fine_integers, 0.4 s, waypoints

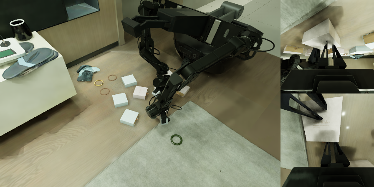R 245 119 29, 33 14 -93, 3 -99 -14, 12. L 318 146 49, -24 -45 -86, 88 -47 0, 14. Camera 862 617 948, -45 -52 -73, -76 65 0
24488,11890,2883,-29564,-133,-5082,1221,31753,14636,4906,23900,14382,-6568,1416

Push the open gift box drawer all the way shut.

23382,11938,4761,-29549,-112,-5156,1222,31679,14581,6815,24001,14315,-6451,1344
